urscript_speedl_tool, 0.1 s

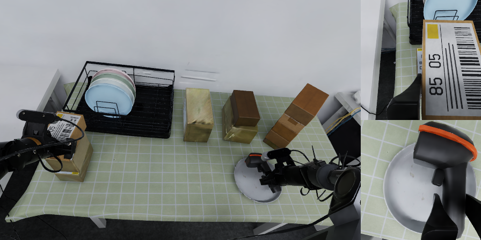R 399 702 310, -6 94 34, 96 -4 28, 39. L -292 566 326, 2 79 61, 100 3 -8, 78. Camera 765, 8 79 61, 99 -11 0

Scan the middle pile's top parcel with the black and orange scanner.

speedl(in_tool([-0.017, -0.002, 0.052, 0.01, -0.02, -0.02]), a=5) # right
rq_move(255) # right
speedl(in_tool([-0.037, -0.007, 0.042, 0.03, 0.04, -0.11]), a=5) # left
rq_move(159) # left
